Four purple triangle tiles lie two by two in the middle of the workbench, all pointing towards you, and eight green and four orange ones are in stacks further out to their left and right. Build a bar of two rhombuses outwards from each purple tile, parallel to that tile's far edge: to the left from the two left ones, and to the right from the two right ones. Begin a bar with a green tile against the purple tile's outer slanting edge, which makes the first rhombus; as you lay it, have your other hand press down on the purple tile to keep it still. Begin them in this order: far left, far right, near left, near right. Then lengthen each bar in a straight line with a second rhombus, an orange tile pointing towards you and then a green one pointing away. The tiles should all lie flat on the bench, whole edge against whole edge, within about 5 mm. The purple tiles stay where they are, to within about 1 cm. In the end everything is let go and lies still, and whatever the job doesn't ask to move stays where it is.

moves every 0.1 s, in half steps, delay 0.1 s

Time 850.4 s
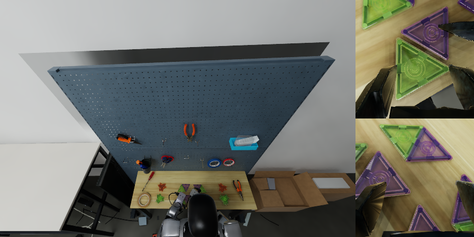C547 R518807328446564555559483579081e563751272 L501806312529587540587493451059e472748258

R500502498 L502512504
R502502498 L505522510
L507520510
L506512506
L506504504
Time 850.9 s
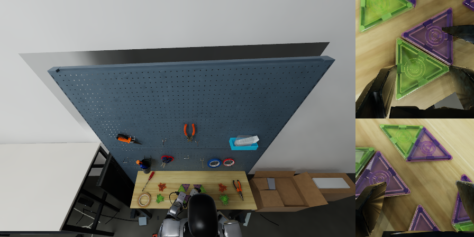C547 R518807328446564555559483579081e563751272 L502809314529587540587493452059e474748260

L508502504
L506502502
hold
hold
